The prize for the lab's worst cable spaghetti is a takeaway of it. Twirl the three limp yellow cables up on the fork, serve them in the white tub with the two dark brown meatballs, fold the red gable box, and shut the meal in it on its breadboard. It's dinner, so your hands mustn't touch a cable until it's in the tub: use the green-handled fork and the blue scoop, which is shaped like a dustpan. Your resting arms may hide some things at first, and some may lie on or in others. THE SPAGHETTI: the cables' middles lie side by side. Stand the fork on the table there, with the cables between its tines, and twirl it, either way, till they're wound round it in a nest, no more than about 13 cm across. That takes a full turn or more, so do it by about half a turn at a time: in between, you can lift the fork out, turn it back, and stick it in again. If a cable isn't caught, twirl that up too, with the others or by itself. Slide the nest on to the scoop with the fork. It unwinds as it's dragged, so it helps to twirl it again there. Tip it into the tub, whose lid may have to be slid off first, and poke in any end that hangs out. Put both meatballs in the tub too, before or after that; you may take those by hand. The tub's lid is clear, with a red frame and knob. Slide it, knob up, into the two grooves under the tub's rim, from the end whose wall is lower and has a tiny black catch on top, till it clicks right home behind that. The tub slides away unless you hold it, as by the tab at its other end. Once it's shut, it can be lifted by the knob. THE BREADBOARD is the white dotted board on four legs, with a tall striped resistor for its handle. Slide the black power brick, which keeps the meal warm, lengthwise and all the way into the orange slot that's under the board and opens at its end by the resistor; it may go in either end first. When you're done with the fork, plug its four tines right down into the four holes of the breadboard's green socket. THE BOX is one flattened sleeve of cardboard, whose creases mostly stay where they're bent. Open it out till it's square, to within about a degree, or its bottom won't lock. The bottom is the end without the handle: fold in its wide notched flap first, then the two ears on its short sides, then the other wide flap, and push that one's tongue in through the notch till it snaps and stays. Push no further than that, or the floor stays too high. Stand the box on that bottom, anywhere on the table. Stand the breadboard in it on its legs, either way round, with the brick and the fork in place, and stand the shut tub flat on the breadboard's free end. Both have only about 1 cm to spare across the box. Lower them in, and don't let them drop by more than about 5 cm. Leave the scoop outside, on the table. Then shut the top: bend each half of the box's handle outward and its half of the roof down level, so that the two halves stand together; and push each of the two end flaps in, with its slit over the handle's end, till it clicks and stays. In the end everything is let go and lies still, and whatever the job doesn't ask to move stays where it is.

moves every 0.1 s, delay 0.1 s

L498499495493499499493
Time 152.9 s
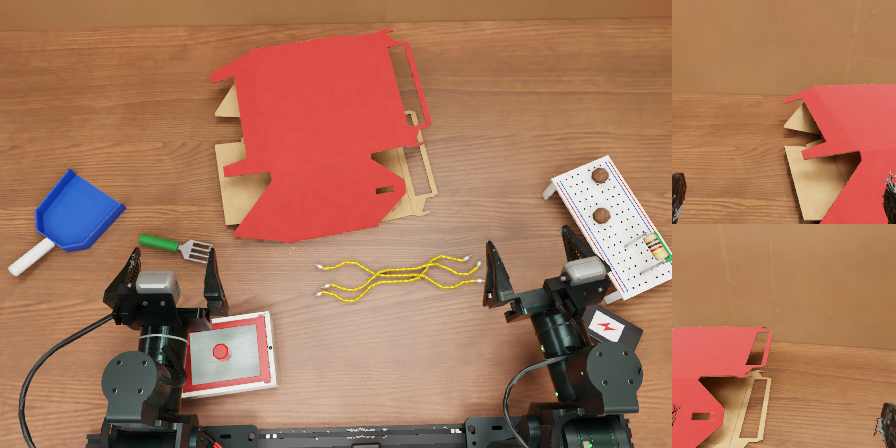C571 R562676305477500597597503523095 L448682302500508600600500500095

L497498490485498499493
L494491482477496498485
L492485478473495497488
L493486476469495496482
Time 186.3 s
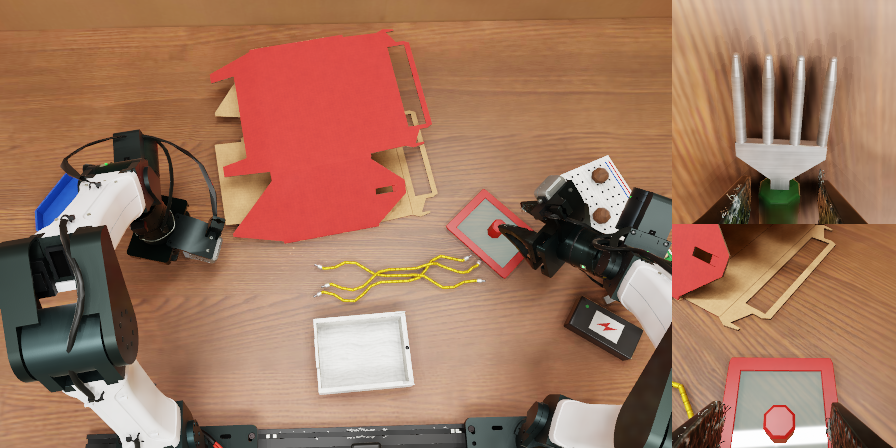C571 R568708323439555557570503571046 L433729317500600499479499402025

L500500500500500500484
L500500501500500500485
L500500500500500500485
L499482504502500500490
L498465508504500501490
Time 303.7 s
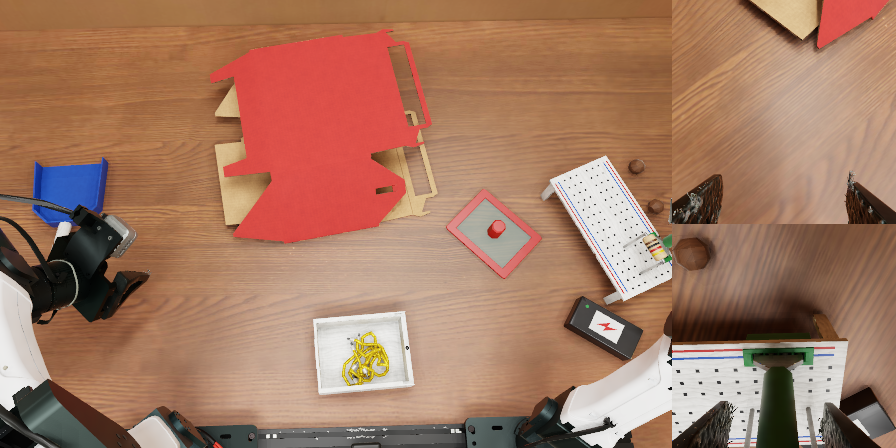C571 R628700314497600496539498408039 L428698302542580544575497434060

R507458517503487498505 L503491506505502498500
R511469530503475498505 L503491506505502499500
R514488539501463500509 L503491507506502499500
R512499543500456500507 L503491507506502499500
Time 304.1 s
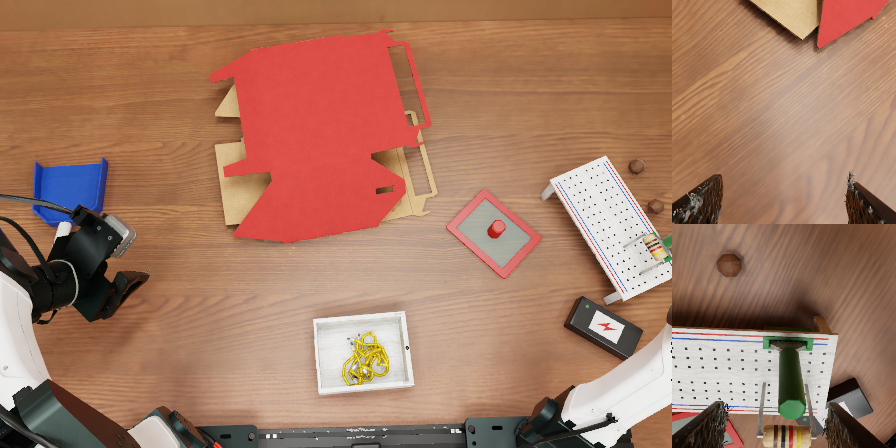C571 R632687321499600498553499415047 L428698302542580544575497434060

R511510543501454500500 L503492506505502498500
R510516540502455500500 L503491506505502498500
R505524526501465500500 L503491506505502499500
R499529514501474501500 L503491507506502499500
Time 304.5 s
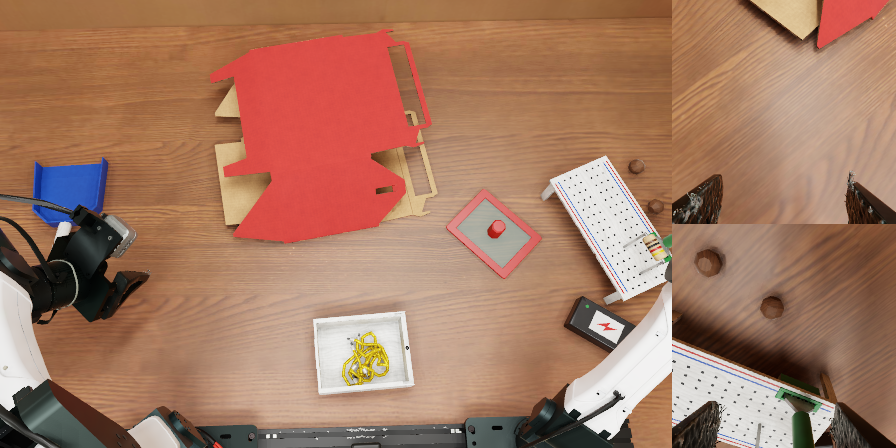C571 R636692333500600499580499440050 L428698302542580544575497434060

R496533505500484501500 L503491507506502499500
R492535499499490502500 L503492506505502498500
R492530499500494501500 L503492506505502498500
R492524499501495501500 L503491506505502499500
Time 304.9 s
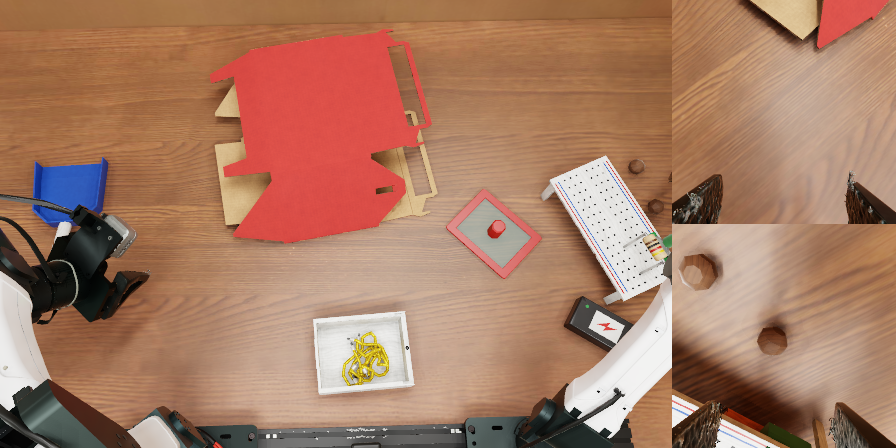C571 R637708335499600497588500452050 L428698302542580544575497434060

R493515500502496500500 L503491507506502499500
R493509500501497500500 L503491507506502499500
R493499501502497500500 L503491506505502498500
R494493502502497500500 L503492506505502498500
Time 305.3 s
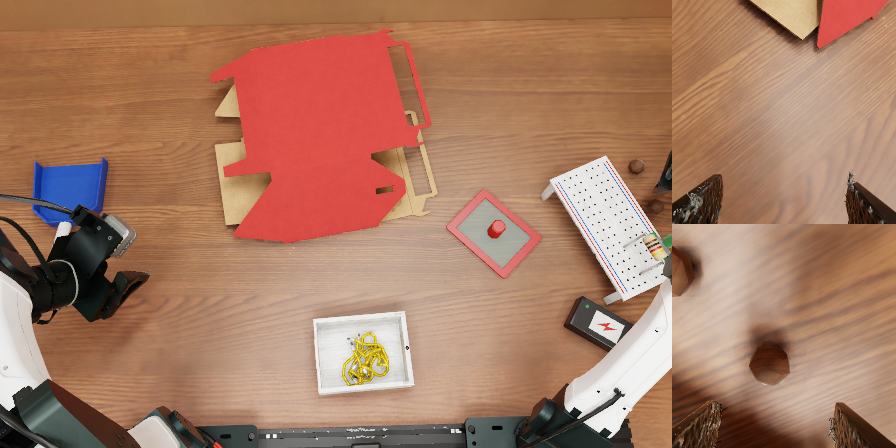C571 R637717334498600496588500453050 L428698302542580544575497434060

R496492503502498500500 L503491507506502499500
R498493504502499500500 L503491507506502499500
R498493504 L504492506505502498500
R498492504 L504492506505502498500
R498492504 L503492506505502498500
R498492504 L503491506505502498500
R498492504 L503492506505502499500
R498493504 L503491507506502499500
R498493504 L503491507506502499500
R498493504 L503492506505502498500
R499493504 L503492506505502498500
R499493504 L503491506505502498500
R499493503 L503491506505502499500
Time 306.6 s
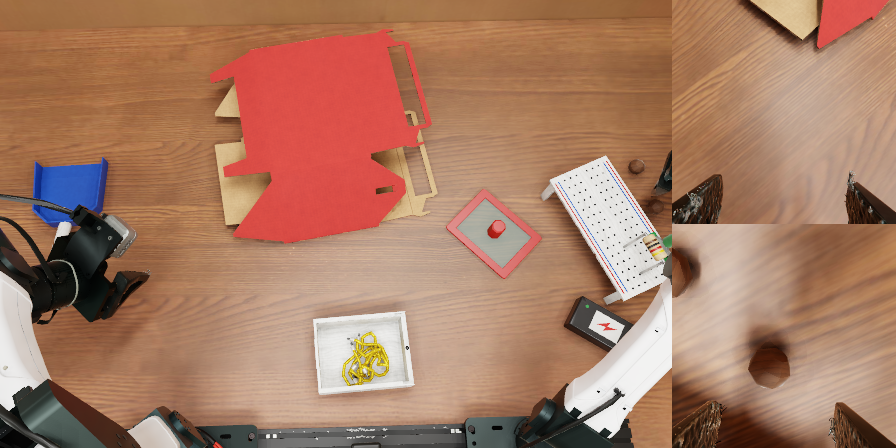C571 R637718334498600497588500453050 L428698302542580544575497434060

R499494503 L503492507506502499500
R498494503 L503491507506502499500
R499494503 L503492506505502498500
R499494503 L504492506505502498500
R498494503 L503491506505502498500
R499494503 L503492506505502498500
R498494503 L503491507506502499500
R499494503 L503492507506502499500
R498494503 L503492506505502498500
R496502502 L504492506505502498500
R494510502 L504492506505502498500
R492518500 L503492506505502498500
R491520497 L503491506505502498500
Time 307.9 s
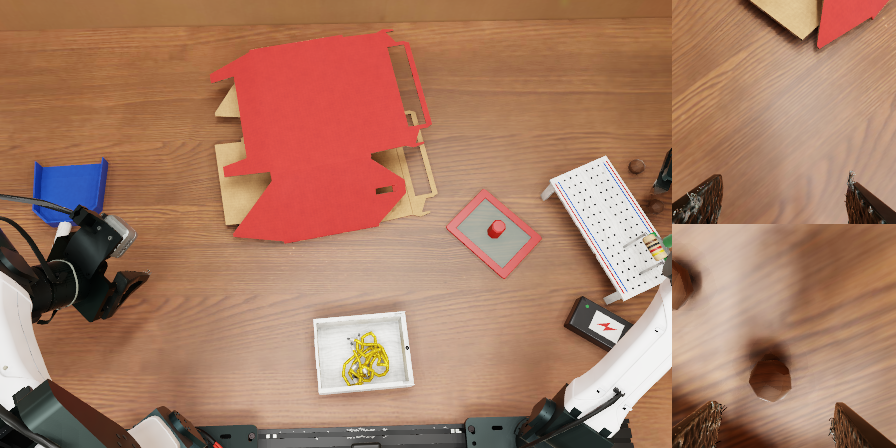C571 R637720335499600498589500454050 L428698302542580544575497434060

R493518497 L503492507505502499500
R494517496 L503492507506502499500
R494516497 L503491506505502499500
R494517496 L503492506505501498500
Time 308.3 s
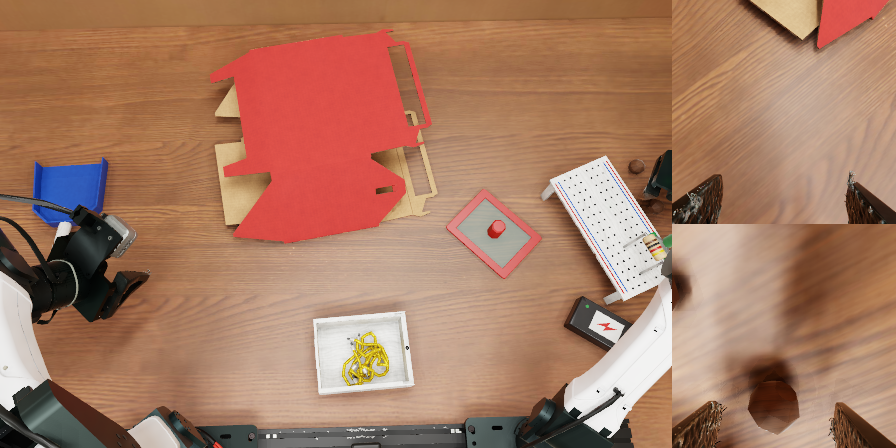C571 R636725335500600499589500454050 L428698302542579544575497434060

R494513497498500502495 L503492506505501498500
R494511496498500503495 L503492506505502498500
R494510496498500503494 L504491506505502498500
R494510496498500502494 L503492506505502498500
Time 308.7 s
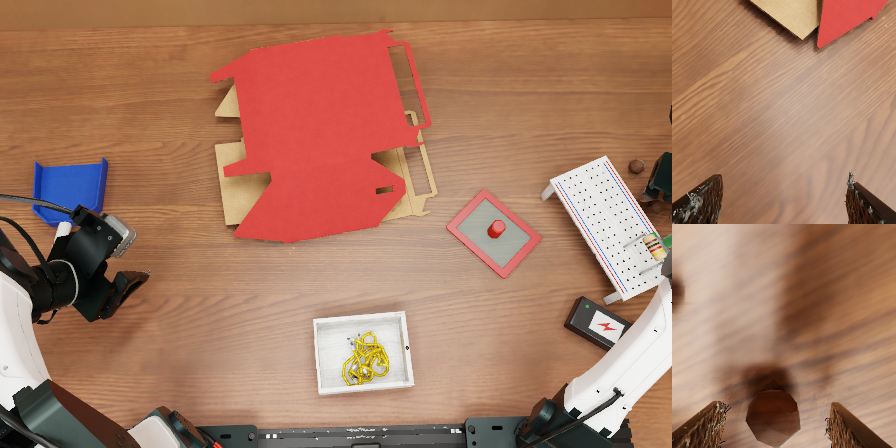C571 R636726335500600499589500454045 L428698302542579544575497434060

R494510496498500502494 L503492507505502499500
R494510496498500503494 L503491507506502499500
R494510496498500503494 L503492506505502498500
R494510496498500502494 L503492506505501498500
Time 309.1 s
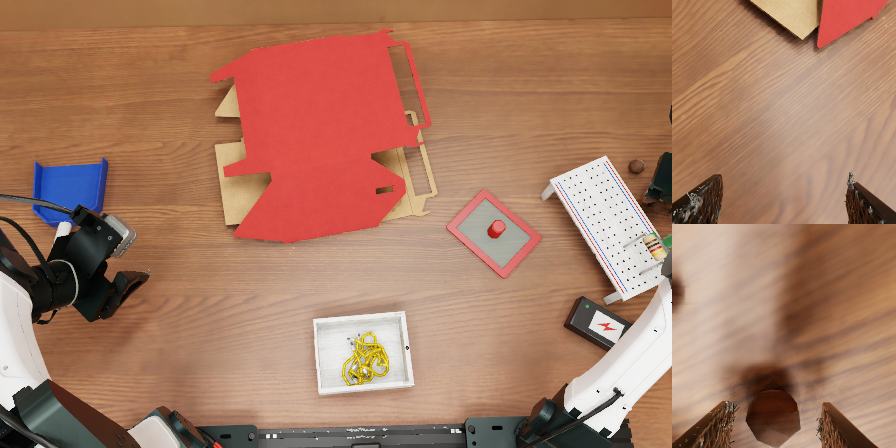C571 R636726335500600499589500454036 L428698302542579544575497434060

R494510496498500502494 L503492506505502499500
R494510496498500503494 L504492506505502498500
R494510496498500503494 L503492506505502498500
R494510496498500502494 L503492506505502498500
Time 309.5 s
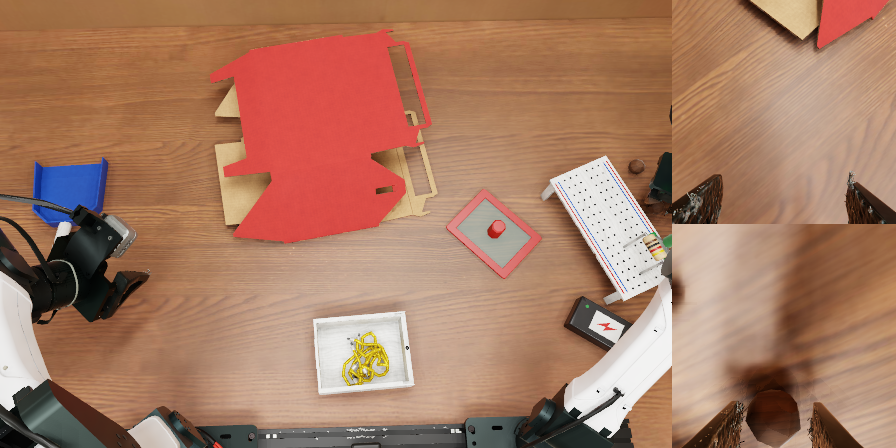C571 R636726335500600499589500454028 L428698302542579544575497434060

R494510496498500502494 L503492506505502499500
R494510496498500503494 L503491507506502499500
R494510496498500503494 L503491506505502499500
R494510496498500502495 L503492506505502498500
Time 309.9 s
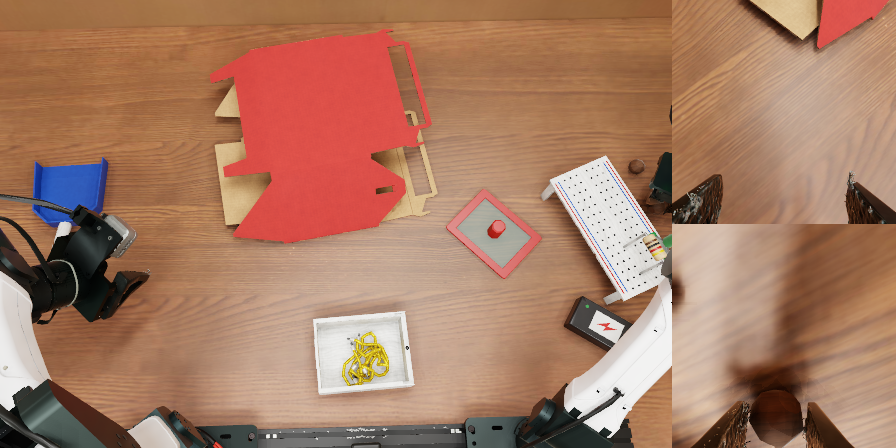C571 R636726335500600499589500454024 L428698302542579544575497434060

R494510496498500502507 L503492506505501498500
R495509496498500502500 L503491507506502499500
R497508496 L503492506505502498500
R497508496 L504492506505502498500
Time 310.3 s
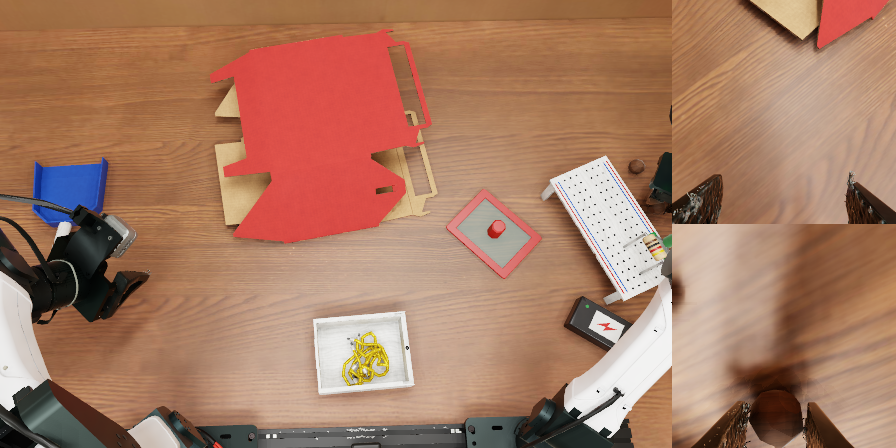C571 R636726335500600499589500454024 L428698302542579544575497434060

R497508497 L503492506505502499500
R497508497 L503492506505502499500
R497508497 L503492506505502498500
R497508497 L503492506505502498500
R497508497 L503491506505502499500
R497508497 L503491507506502499500
R497508497 L503491507506502499500
R497508497 L503492506505502498500
R497508497 L503492506505502498500
R497508497 L503492506505502499500
R497508497 L503491507505502499500
R497507497 L503492506505502498500
R498491499500500501500 L502492506505501498500
R500475501501500500500 L503492507506501499500
R500452502 L503491507505502499500
R504431508505500498500 L504492506505502498500
R492423507506497497500 L503492506505502498500
R479421507508494496500 L503492506505501498500
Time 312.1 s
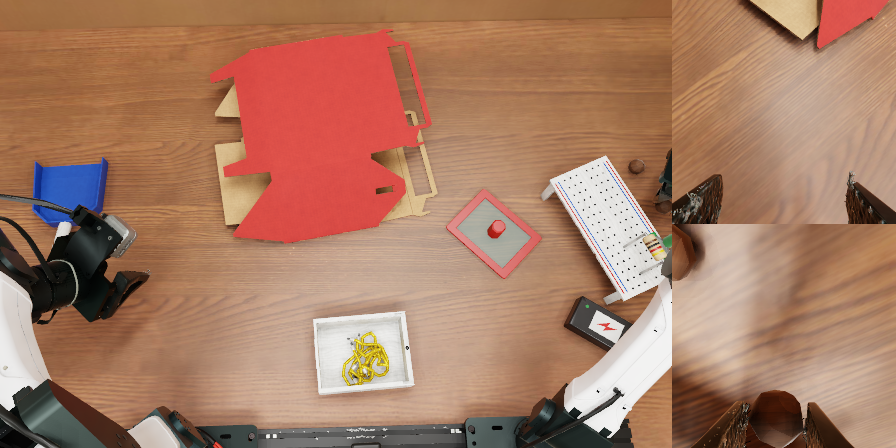C571 R634717333496600494589500454024 L428698302542579544575497434060

R455441500507489496500 L503492506505501498500
R439458496508485497500 L503492506505502498500
R429473488505484498500 L504492506505502498500
R429482485504485499500 L504492506505502499500
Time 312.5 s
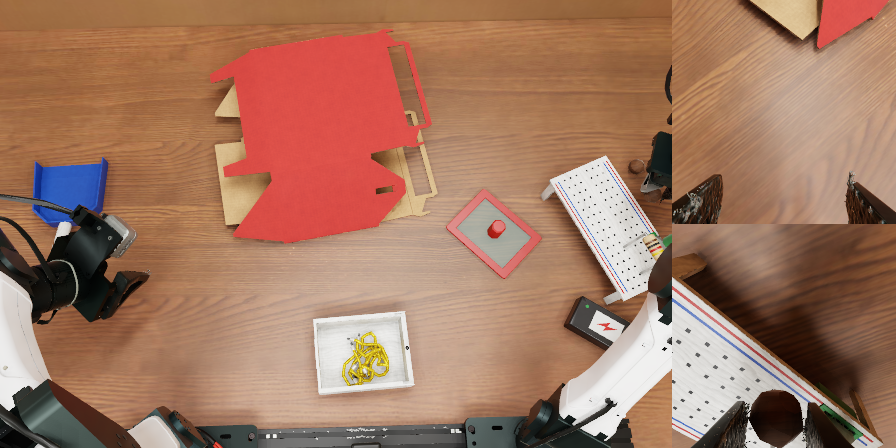C571 R619704331498600494594500465024 L428698302542579544575497434060

R431484482505486499500 L503492506505502498500
R433483478505488499500 L503492506505502498500
R435482474506490499500 L503492506505502498500
R437484472506491499500 L503492507505502499500
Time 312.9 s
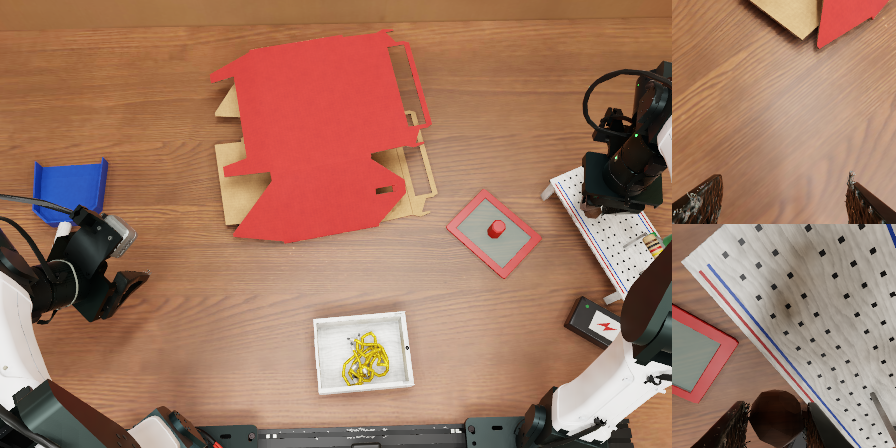C571 R595703324498600493599500484024 L428698302542579544575497434060

R438487468506493499500 L503492507505502499500
R440489466506494500500 L503492506505501498500
R441490464506495500500 L503492506505501498500
R442490463505496501500 L503492506505502498500
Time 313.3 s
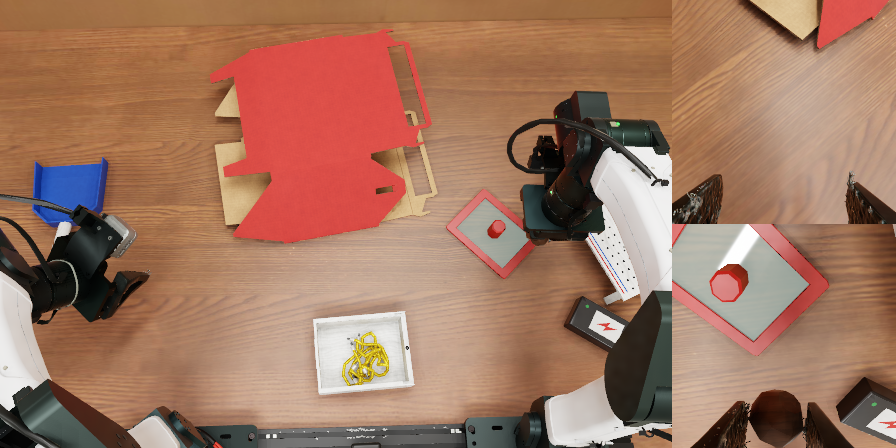C571 R573702312500600493600500498024 L428698302542579544575497434060

R442491463505497501500 L504492506505502498500
R443493462505498501500 L503492506505502498500
R443494461504499501500 L503492506505502498500
R443494461504499502500 L503492506505502498500
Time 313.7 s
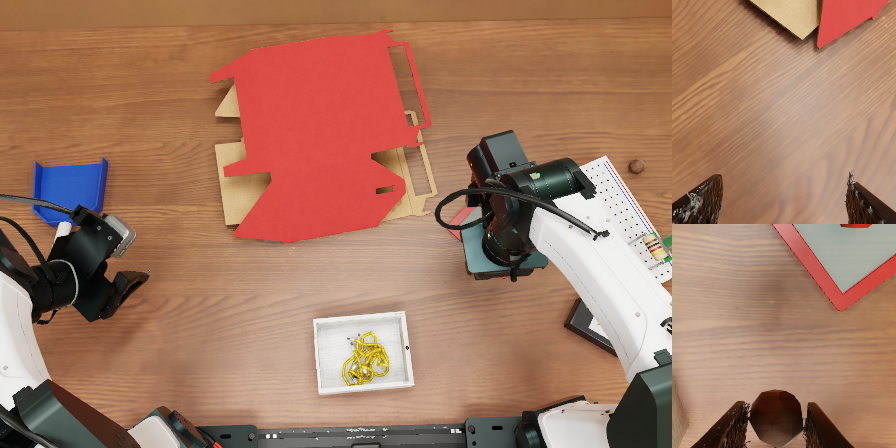C571 R553701299502600495599498510024 L428698302542579544575497434060

R441493464504500502500 L503491507506502499500
R438492466504500503500 L503492507506502499500
R438493465504501503500 L503492506505502498500
R437493466503501504500 L504492506505502498500
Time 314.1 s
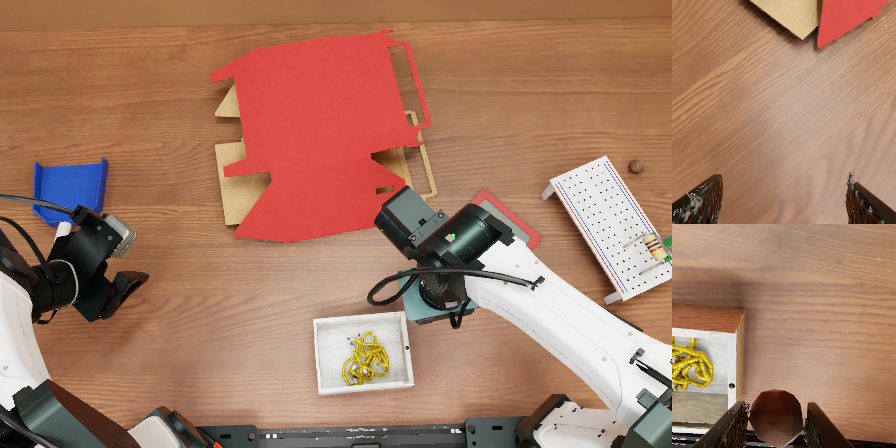C571 R533701285504600496598497521024 L428698302542579544575497434060

R437493467503501504500 L504492506505502498500
R437493467503501505500 L503492506505502498500
R453513473502502504500 L503492506505502498500
R470532479501503502500 L503491507506502499500
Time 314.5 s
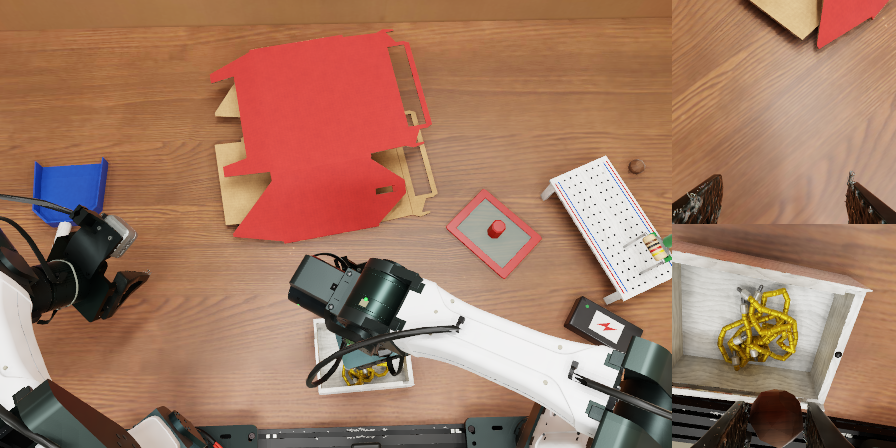C571 R513703272504600497596497529024 L428698302542579544575497434060

R490539489501504500500 L503491507506502499500
R503541492500504498500 L503492506505502498500
R504531497500503500500 L504492506505502498500
R504524498 L503492506505502498500
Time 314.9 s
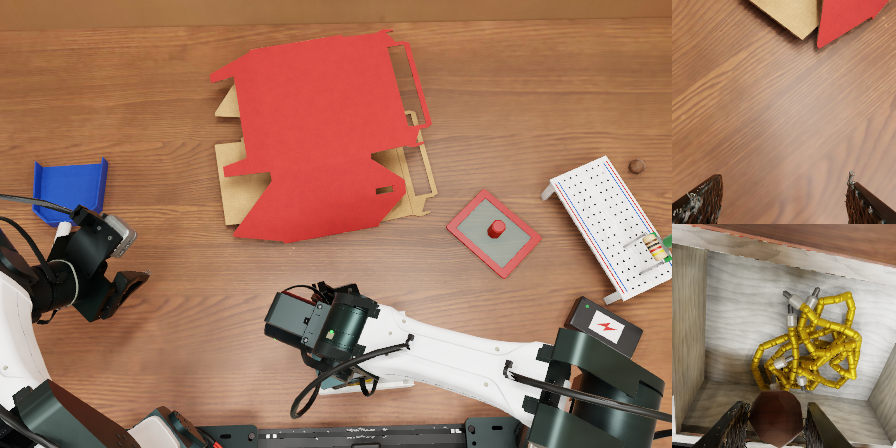C571 R507717269504600497596497527024 L428698302542579544575497434060

R503518499 L503492506505502498500
R502515499 L503491507505502499500
R502508499 L503491507506502499500
R502503499 L503492507506501499500
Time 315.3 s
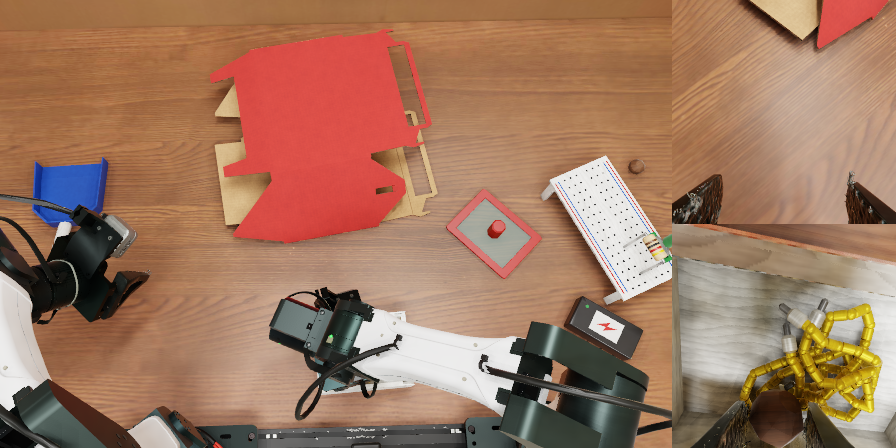C571 R508724268504600497596497527024 L428698302542579544575497434060

R500499501501501501515 L503492506505501498500
R498496502502501502515 L503492505505502498500
R498496502502501502509 L503492506505502498500
R497495502502501503500 L503492506505502498500
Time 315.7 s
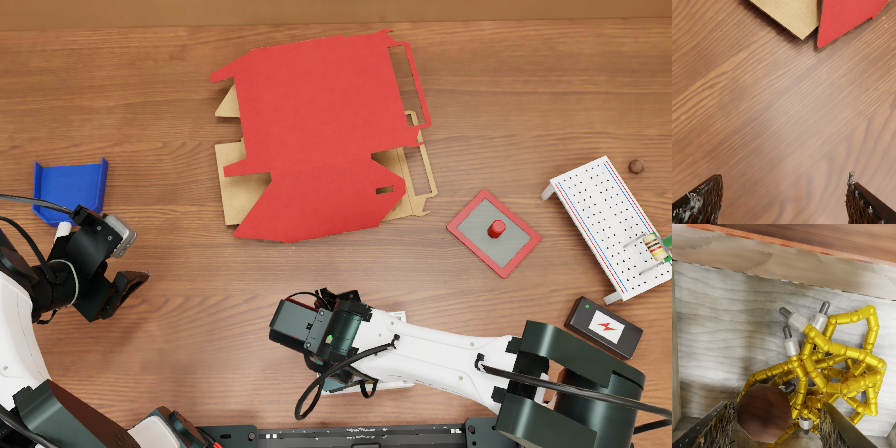C571 R508724268504600497596497527038 L428698302542579544575497434060

R497495502502501503500 L503492506505502498500
R498495502502501502500 L503491507505502499500
R498495502502501502500 L503492507506502499500
R498495502502501502500 L503492507506501499500
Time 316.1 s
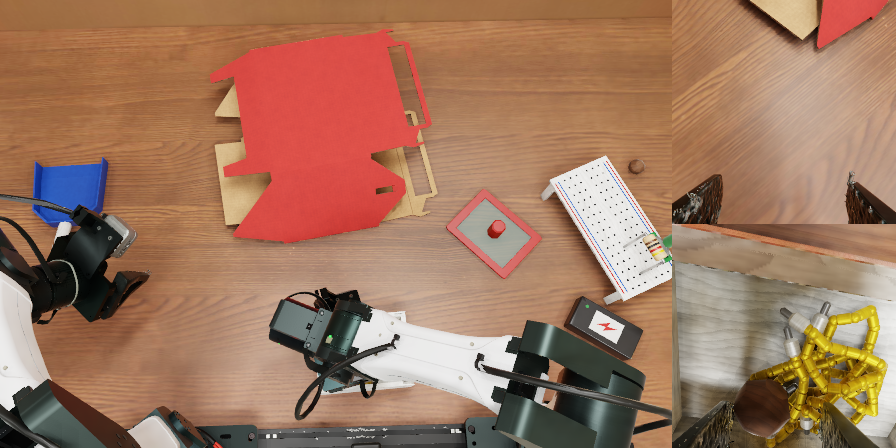C571 R508724268504600497596497527038 L428698302542579544575497434060

R498495502502501502500 L503492506505501498500
R498495502502501502500 L504492505505502498500
R498495502502501502500 L503492506505502498500
R498495502502501502500 L504492506505502498500
R498495502502501502500 L504492506505502498500
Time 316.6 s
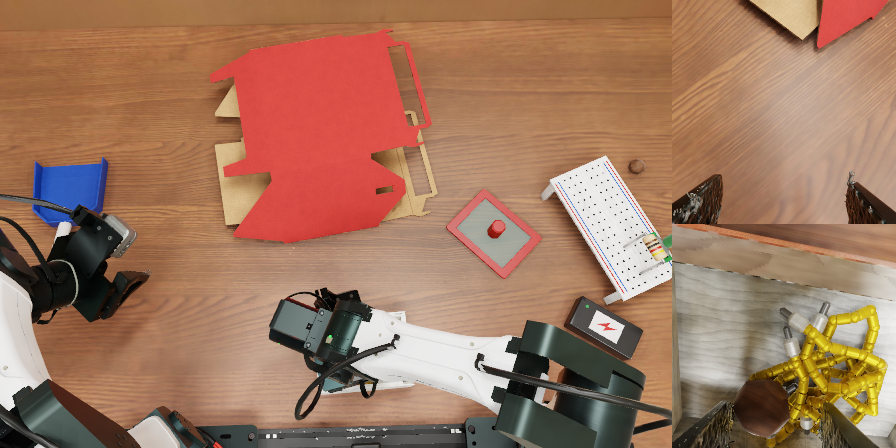C571 R508724268504600497596497526038 L428698302542579544575497434060

R498495502 L503492506505502498500
R498495502 L503492506505501498500
R495479503502500504500 L503491507505502499500
R491462504503500506500 L503492506505502498500
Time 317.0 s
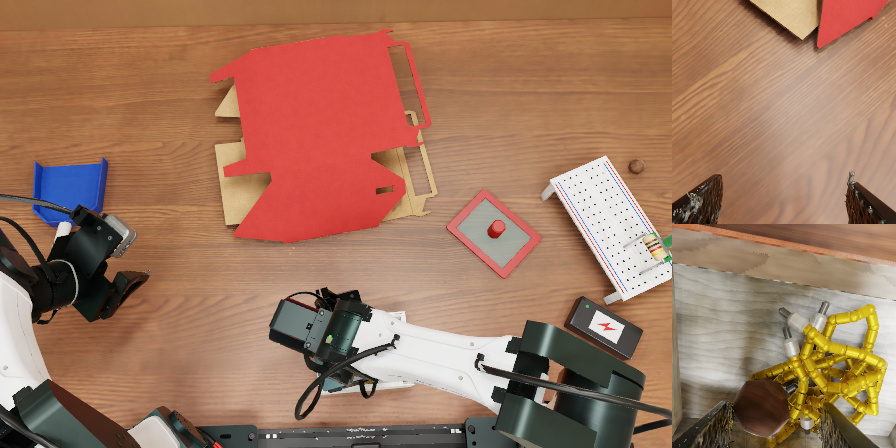C571 R508724268504600497597497526038 L428698302542579544575497434060

R493441508504500506500 L503492506505502498500
R495428511504501507500 L503492507505501499500
R519445521504503504500 L503492507506502499500
R541466531505506502500 L503492506505502498500
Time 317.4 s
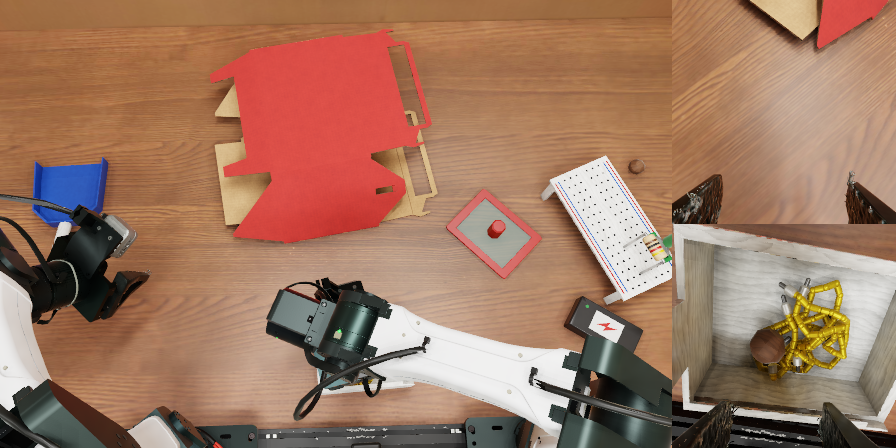C571 R508707269501600498597499525038 L428698302542579544575497434060

R558485540505507499500 L503492505505501498500
R565496540504506498500 L503492506505501498500
R567500540504505497500 L504492506505502498500
R567500539504504497500 L504492506505502498500
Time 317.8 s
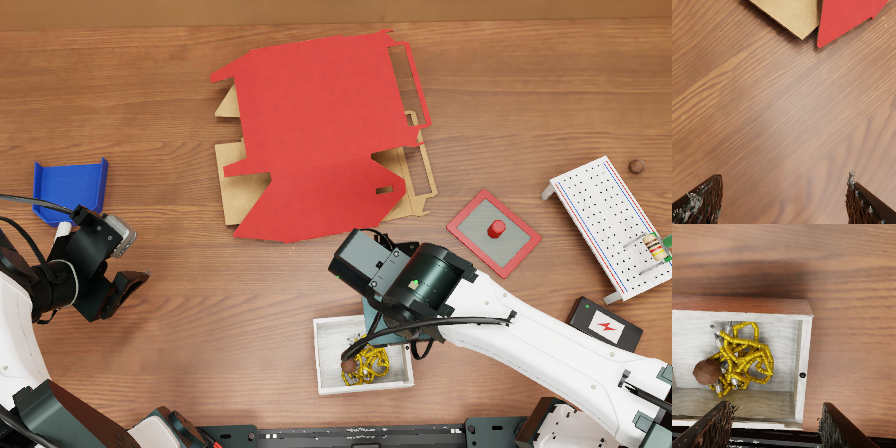C571 R525701282499600503599501511038 L428698302542579544575497434060

R566500538504502497500 L504492506505502498500
R565500537504502497500 L503492506505502498500
R563499541505501498505 L503492506505502498500
R561498544505501499505 L503492506505502499500
